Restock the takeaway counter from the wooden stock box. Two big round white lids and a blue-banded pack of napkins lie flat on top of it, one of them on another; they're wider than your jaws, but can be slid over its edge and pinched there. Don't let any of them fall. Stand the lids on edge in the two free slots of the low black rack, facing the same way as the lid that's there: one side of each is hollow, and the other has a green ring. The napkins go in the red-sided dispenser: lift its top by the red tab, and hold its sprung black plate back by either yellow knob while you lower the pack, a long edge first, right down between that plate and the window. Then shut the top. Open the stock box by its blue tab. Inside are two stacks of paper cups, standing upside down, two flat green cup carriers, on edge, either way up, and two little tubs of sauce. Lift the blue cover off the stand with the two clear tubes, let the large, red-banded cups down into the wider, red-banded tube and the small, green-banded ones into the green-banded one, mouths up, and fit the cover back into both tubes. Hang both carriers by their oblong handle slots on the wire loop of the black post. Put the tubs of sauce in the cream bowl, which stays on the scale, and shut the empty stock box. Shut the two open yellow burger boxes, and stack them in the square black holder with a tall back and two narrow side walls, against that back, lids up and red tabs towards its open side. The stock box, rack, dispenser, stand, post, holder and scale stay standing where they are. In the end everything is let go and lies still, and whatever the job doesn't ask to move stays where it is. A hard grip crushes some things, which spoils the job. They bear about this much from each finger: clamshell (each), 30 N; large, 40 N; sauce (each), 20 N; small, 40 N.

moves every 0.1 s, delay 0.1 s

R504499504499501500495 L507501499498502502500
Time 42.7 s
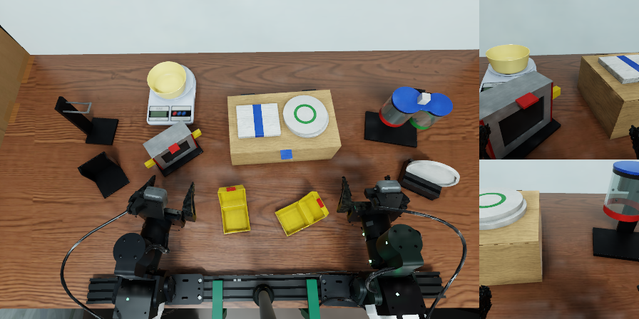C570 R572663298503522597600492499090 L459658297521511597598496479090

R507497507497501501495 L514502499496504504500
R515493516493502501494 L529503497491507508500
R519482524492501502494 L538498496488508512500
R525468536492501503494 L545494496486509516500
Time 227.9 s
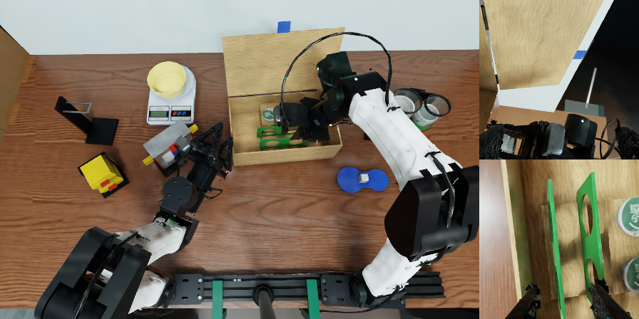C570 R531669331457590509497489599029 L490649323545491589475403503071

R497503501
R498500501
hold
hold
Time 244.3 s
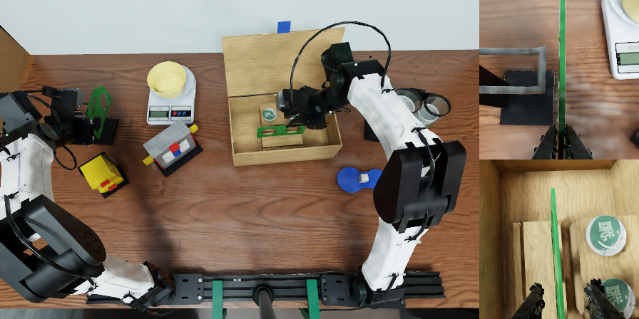C570 R529671341443582505494490599024 L398664338505576564600500491003

hold
L502499500
hold
hold
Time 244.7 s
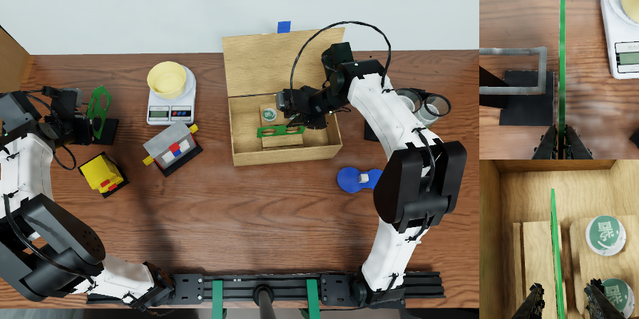C570 R529671341443582505495490599024 L398664338506576564600499491003

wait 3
R500502500 L499501499
R499505500499499500500 L499502498
R497510500497499500500 L499503496
R496516500496498500500 L499504495
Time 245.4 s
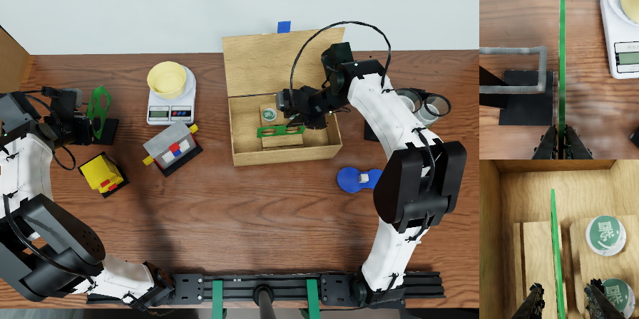C570 R529671341443582505495490599024 L398664338507576564600499491003

R494521501495498500500 L500504496
R494527502494498500500 L501505496
R493532502493498499500 L502505497
R494532503493498499500 L501505497
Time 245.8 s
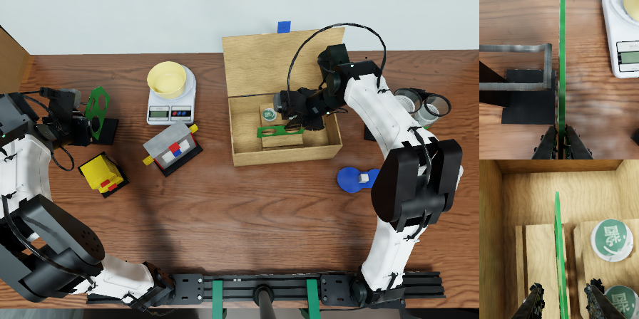C570 R528673340443582502493493600024 L397664338506576565600499491003

R495525504494498500500 L501505497
R496522505496499500500 L499505497
R496520505497499500500 L498505498
R496519504496499500500 L498505498
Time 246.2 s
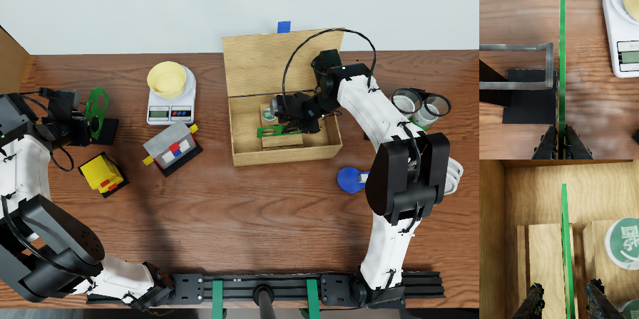C570 R526678339443582498492497600024 L397664337506576565600499491003

R497519504496499500500 L497505499
R498517505497499500500 L496505500
R498514505 L495504500
R498513506 L495503501
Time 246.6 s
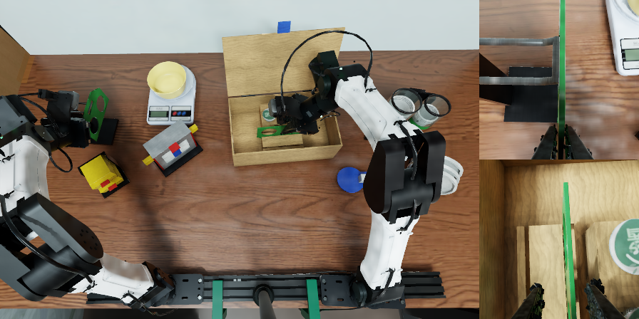C570 R526679339444583497492498600024 L396666337507576564600499491003

R498513505 L496502501
R499512503 L497501501
R499507501499500501491 L498501501
R499502501500500501491
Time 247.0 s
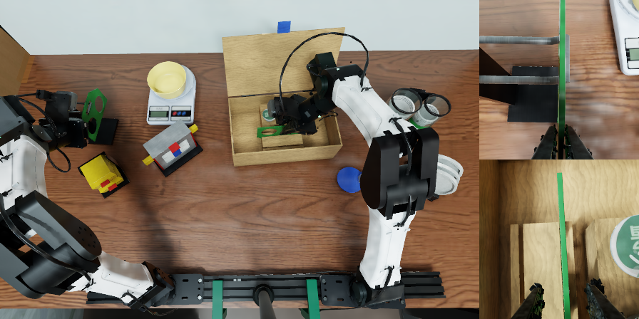C570 R526682340444583495492501600022 L394666337506576564600499491003

R499499501500500501486
R499499501500500501488
R499499501500500501491
hold
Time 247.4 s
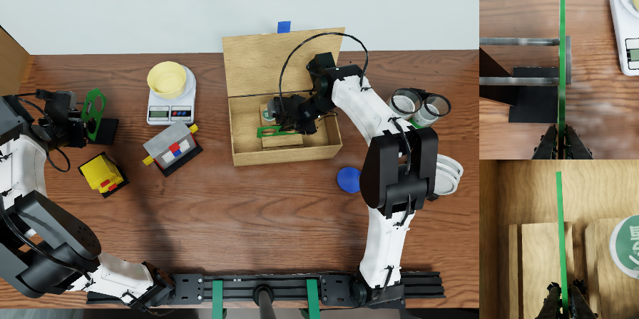C570 R525682340444582495492500600003 L394666337507576564600499491003

hold
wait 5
R501498500 L499501500
R501496500 L499502500
R501489501 L496502500
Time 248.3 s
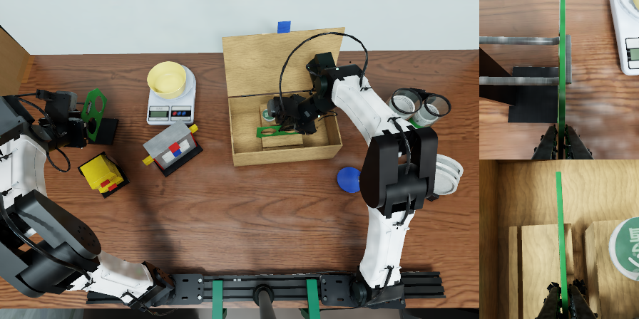C570 R525682340443582495492501600003 L394666337507576564600499491003

R500483502 L493502500
R500477503 L489502501
R500474503 L487501501
R500467503 L485501501
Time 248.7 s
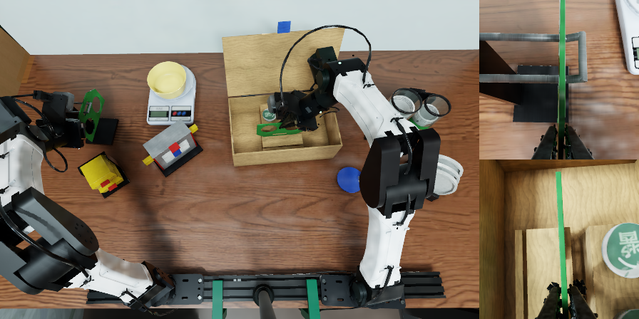C570 R525677341443582494492502600003 L391667337507576564600499491003

R500462503 L484500501
R500457502 L485500502
R501459501 L487500502
R501472501 L492500502
